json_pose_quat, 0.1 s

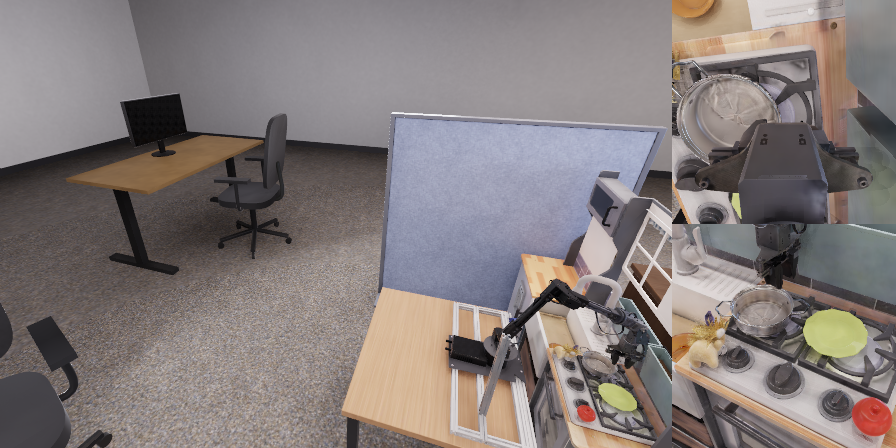R 374 72 75, 2 1 -100, 99 -11 2, 29. Camera -249 -997 997, -31 84 -46, 94 34 0
{"arm": {"position": [0.374, 0.072, 0.075], "rotation": [0.003, 0.746, 0.666, 0.011], "gripper": 0.029}}

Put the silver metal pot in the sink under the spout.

{"arm": {"position": [0.372, 0.073, 0.069], "rotation": [0.003, 0.744, 0.668, 0.010], "gripper": 0.028}}
